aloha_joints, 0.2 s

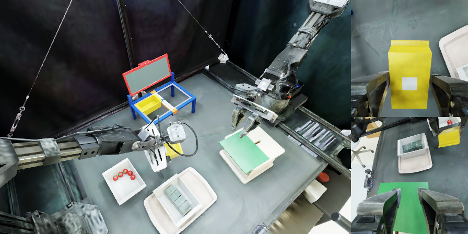R joints 10 -24 52 7 10 13, -71 -113 175, -16 75 -64, 96 -3 -27, 27. L joints 8 -4 43 -1 20 29, 53 97 99, 6 -51 -86, -92 29 -24, 55. Camera -246 265 681, 53 -38 -76, -59 -81 0
[0.138, -0.066, 0.746, -0.011, 0.347, 0.507, 0.86, 0.166, -0.410, 0.909, 0.126, 0.182, 0.226, 0.43]

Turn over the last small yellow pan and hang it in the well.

[0.119, -0.116, 0.837, -0.001, 0.100, 0.413, 0.22, 0.147, -0.374, 1.013, 0.111, -0.127, 0.188, 0.41]
